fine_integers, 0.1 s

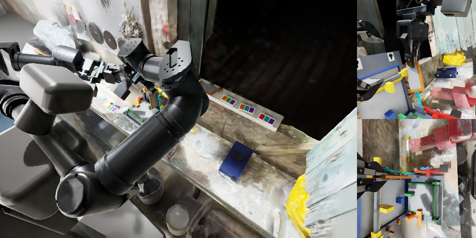R 434 52 227, 36 -1 -93, 1 100 -1, 5. L 416 170 258, 56 -82 -14, 10 23 -97, 71. Camera 12 -461 824, 48 41 -77, 65 -76 0
43411,5212,22658,184,27737,-163,509,41640,17043,25821,-3915,20016,-16327,7066

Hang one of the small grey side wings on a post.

43658,5192,22648,203,27772,-138,0,41642,17047,25822,-3907,20017,-16326,7190
